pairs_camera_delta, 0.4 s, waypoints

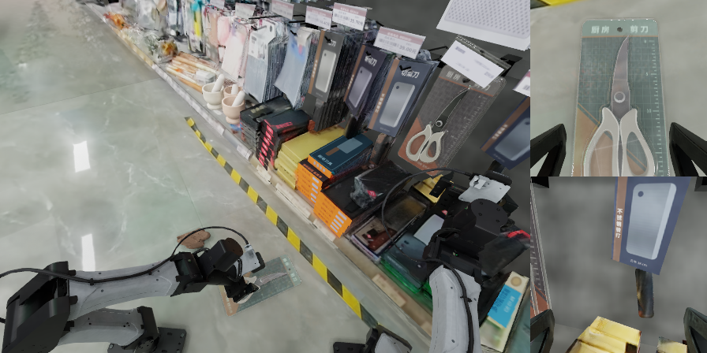R 512 17 583, 63 -63 45, 77 42 -47, 98. L -48 304 728, 56 36 75, 41 66 -63, 79. Camera 821, 3 -70 -72

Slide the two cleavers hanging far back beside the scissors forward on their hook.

R: position x=+99 y=-17 z=+82 rotation rx=-3.5 ry=+10.5 rz=+6.5 grip=-38 | L: position x=+19 y=+28 z=+38 rotation rx=-0.3 ry=+0.6 rz=+1.0 grip=-1
